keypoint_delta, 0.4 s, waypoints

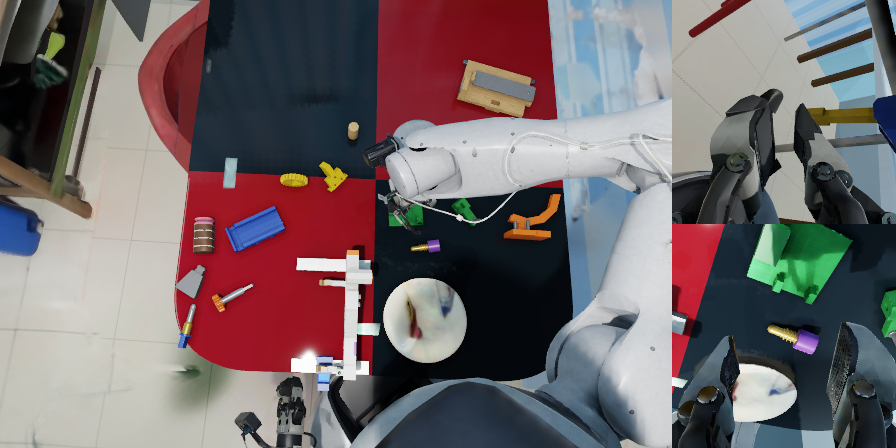R 150 878 244, 6 100 2, 88 -6 47, 61. L -105 1082 -139, 3 26 96, 51 -83 21, 7. Camera 994, 0 97 22, 100 0 0

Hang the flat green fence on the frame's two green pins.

R529518521469496530501506463 L500500500502496501498504499
